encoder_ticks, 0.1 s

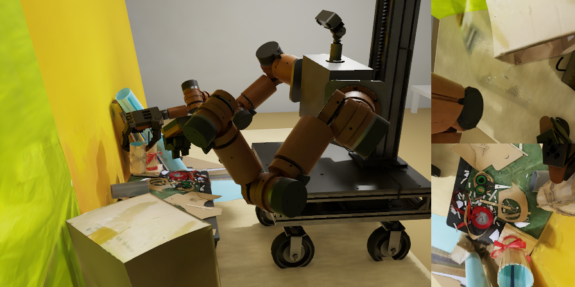R joints 147 -89 71 60 150 43 40, 697 -213 196, 0 7 -100, -90 43 3, 52, tips -92 -70 152, -118 -141 148, -81 -145 151, -38 -90 41, -19 -109 35. L joints -121 -51 -133 97 -84 -112 -146, 455 382 366, -37 23 -90, 82 -38 -44, 151, tips -95 46 167, -181 205 114, -158 229 110, -37 91 41, -19 109 33. Camera 561 1713 911, -10 -93 -34, -99 10 0
3723,1032,2850,2735,3752,2538,2506,52,-92,-70,152,-118,-141,148,-81,-145,151,-38,-90,41,-19,-109,35,667,1470,535,3152,1094,775,386,151,-95,46,167,-181,205,114,-158,229,110,-37,91,41,-19,109,33

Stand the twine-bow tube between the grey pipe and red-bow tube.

3727,1042,2856,2725,3753,2532,2508,50,-93,-70,152,-118,-141,149,-81,-145,151,-38,-90,41,-19,-109,35,667,1470,535,3152,1094,775,386,150,-95,46,167,-181,204,114,-158,229,109,-37,91,42,-19,110,34
